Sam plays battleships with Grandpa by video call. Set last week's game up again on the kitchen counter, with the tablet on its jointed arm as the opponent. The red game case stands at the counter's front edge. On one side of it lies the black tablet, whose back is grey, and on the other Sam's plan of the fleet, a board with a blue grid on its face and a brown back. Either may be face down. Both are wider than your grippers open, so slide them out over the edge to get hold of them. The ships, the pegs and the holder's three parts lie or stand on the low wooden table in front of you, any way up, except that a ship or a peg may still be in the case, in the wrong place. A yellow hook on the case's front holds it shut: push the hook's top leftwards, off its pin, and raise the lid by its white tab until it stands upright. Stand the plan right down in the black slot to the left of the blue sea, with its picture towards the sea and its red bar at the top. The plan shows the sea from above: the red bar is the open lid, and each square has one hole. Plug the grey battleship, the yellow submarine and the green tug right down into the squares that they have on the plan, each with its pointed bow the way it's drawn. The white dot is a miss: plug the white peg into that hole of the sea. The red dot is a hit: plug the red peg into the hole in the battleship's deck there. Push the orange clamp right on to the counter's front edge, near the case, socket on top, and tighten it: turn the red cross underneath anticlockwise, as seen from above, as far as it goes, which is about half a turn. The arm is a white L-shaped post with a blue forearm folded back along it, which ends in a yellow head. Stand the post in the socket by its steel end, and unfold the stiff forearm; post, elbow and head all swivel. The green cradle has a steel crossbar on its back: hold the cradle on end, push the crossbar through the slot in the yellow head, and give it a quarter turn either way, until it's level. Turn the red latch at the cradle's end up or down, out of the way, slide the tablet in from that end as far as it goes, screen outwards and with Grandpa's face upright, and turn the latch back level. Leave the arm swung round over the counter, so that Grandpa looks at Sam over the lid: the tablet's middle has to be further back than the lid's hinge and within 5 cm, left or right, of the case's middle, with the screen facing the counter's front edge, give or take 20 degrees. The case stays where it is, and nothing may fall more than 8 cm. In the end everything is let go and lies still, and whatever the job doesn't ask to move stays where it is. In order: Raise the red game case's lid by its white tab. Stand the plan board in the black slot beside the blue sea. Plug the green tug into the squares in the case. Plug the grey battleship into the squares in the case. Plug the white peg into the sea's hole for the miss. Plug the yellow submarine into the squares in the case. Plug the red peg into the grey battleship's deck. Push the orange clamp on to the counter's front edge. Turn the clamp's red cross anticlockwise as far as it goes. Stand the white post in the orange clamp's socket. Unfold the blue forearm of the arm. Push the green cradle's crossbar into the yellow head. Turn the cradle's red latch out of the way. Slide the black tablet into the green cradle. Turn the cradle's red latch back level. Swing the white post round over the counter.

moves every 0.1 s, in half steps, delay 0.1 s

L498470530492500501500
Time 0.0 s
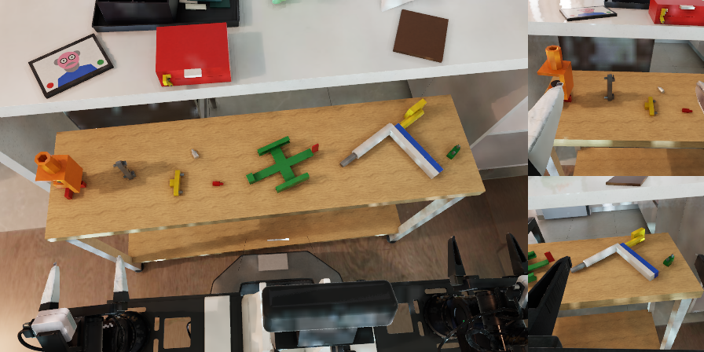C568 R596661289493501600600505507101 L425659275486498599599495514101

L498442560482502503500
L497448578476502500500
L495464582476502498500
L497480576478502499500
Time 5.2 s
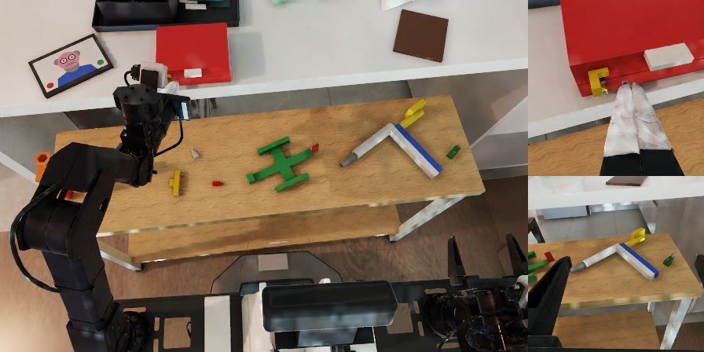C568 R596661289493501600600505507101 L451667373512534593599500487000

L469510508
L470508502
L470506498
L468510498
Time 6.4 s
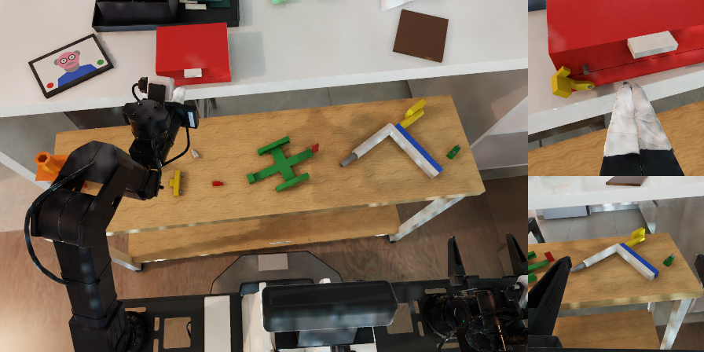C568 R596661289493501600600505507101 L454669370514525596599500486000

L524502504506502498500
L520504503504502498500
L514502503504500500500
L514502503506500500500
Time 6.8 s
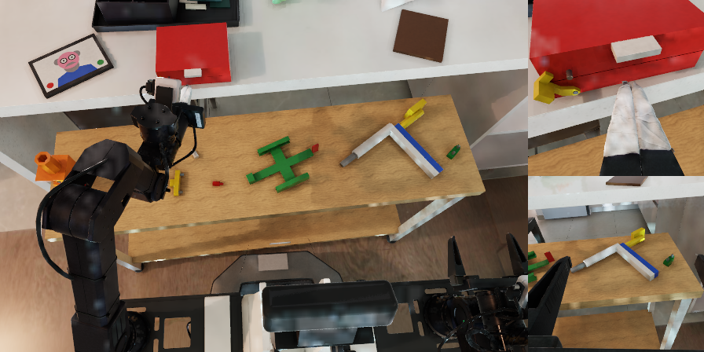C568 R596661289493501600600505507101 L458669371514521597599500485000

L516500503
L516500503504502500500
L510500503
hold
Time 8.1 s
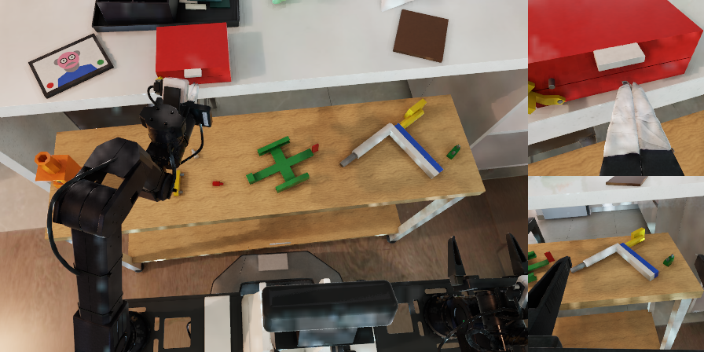C568 R596661289493501600600505507101 L461669373516517597599500484000

L492478526
L495460518
L497444514
L497426520
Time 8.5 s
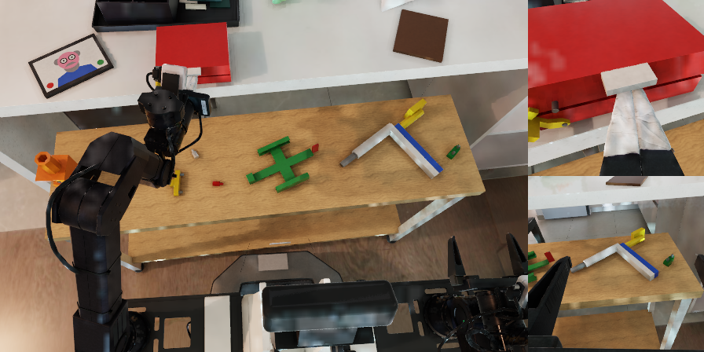C568 R596661289493501600600505507101 L461666378515519597599500484000

L494418528
L493416538508498499500
L491422544508498499500
L493436550508500499500
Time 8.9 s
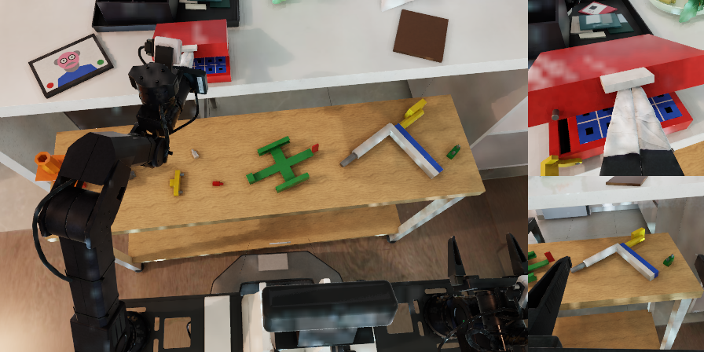C568 R596661289493501600600505507101 L460653384515517597599499485000

L490440555508500499500
L490450563508498501500
L489460567506498500500
L489472569506500498500
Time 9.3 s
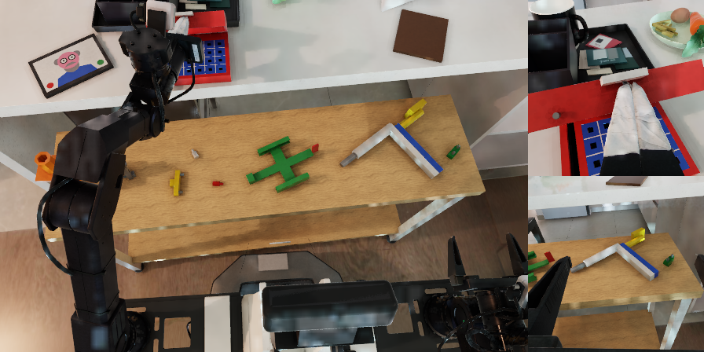C568 R596661289493501600600505507101 L459641394515512598599500485000

L489478573
L489490575504500500500
L489498577
L489510567
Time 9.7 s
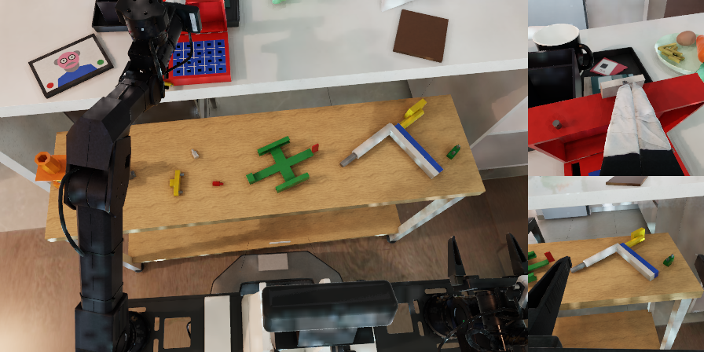C568 R596661289493501600600505507101 L458635408516508598599500484000

L490516559
L490514505498498500540
L489510455498498500540
L488502437496500502540
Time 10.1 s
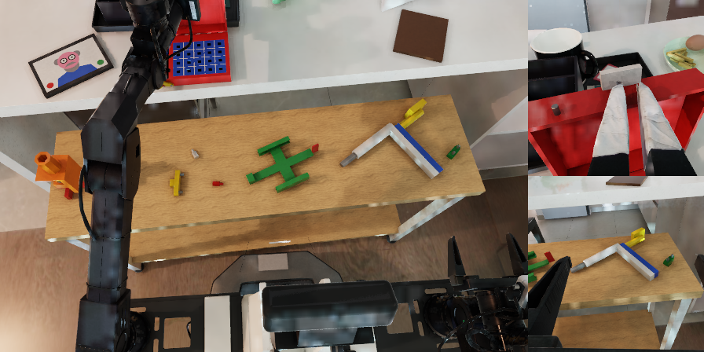C568 R596661289493501600600505507101 L456638414515508599599500485020

L496508436488498503530
L504526436480496503517
L510536441476496502506
L516540445474498502500
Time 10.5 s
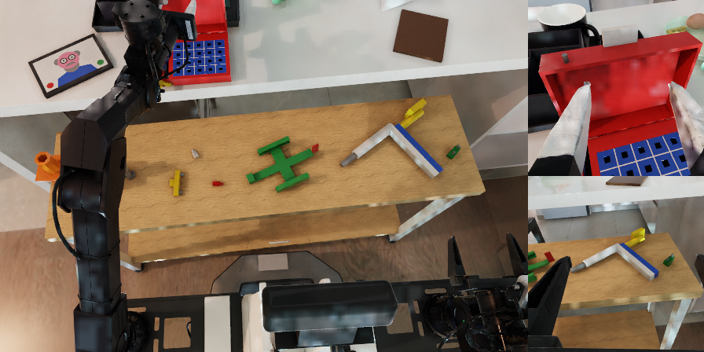C568 R596661289493501600600505507101 L455641403513517598599500487060

L513540451474498502500
L511538455476498502500
L508520472486498503500
L506516476488498503500
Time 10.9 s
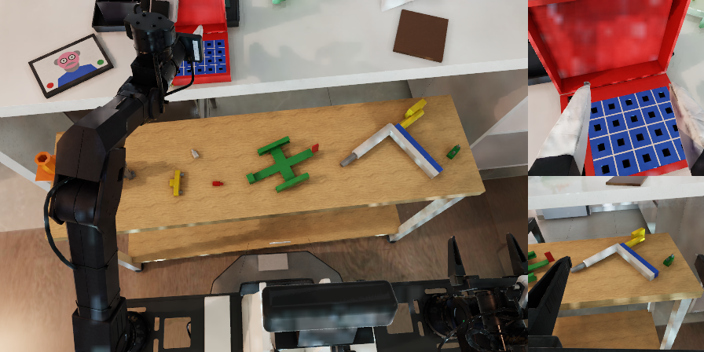C568 R596661289493501600600505507101 L458650395511533594599500488060

L505520478488498501500
L506520476488498501500
L505518480488498501500
L505514484490498501500
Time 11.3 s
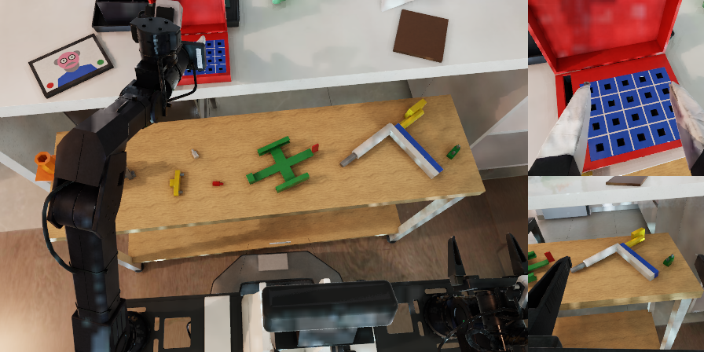C568 R596661289493501600600505507101 L459653391509540591599500490060

L505510486492500501500
L503508486494500500500
L503508486494500500500
L503510486494498502500
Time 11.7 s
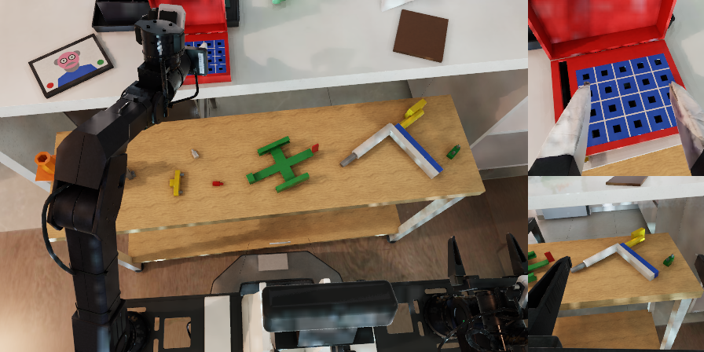C568 R596661289493501600600505507101 L459655389509545589600500490060

L503508490
L502504494
hold
hold
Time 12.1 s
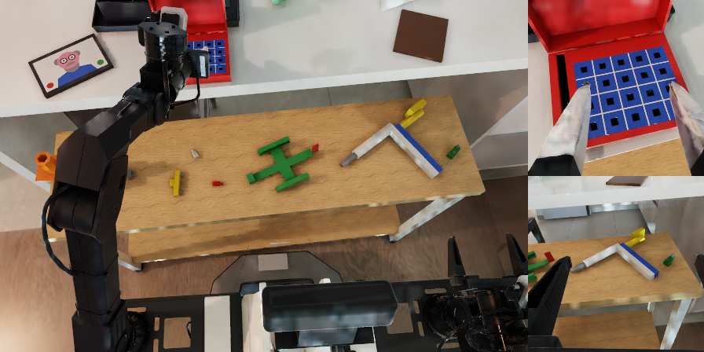C568 R596661289493501600600505507101 L460656387508547588600500491060

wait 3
R496470532492500497500
R494438564482498497500
R491448582476498494500
R482464583478494495500
R489480581478496495500
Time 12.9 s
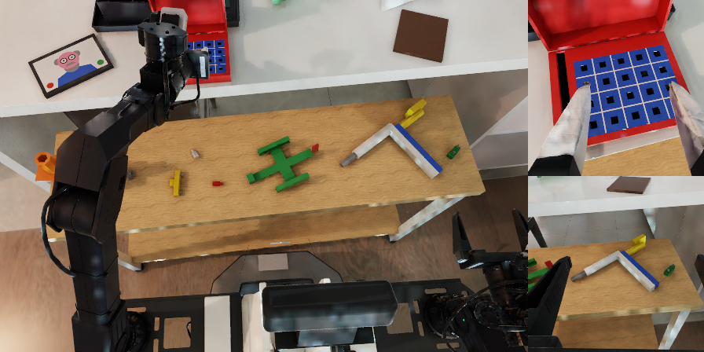C568 R594651299491508599600503508101 L460656387508547588600500491060

R503492550486504497500
R497496552490500497500
R490498561490498497500
R491502580486498497500
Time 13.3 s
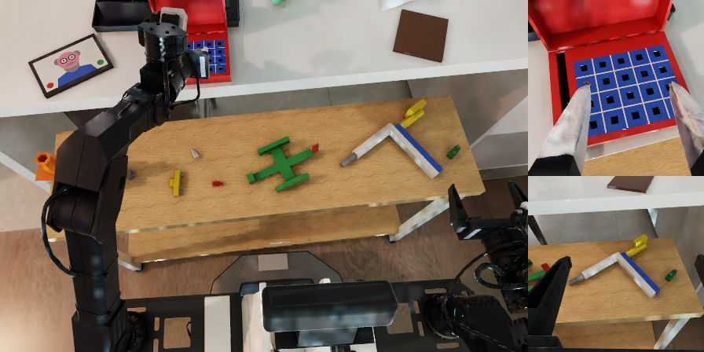C568 R593649310492516598600502508101 L460656387508547588600500491060

R493504552488498497500
R493512552490498497500
R492516562490498497500
R489524577488498497500
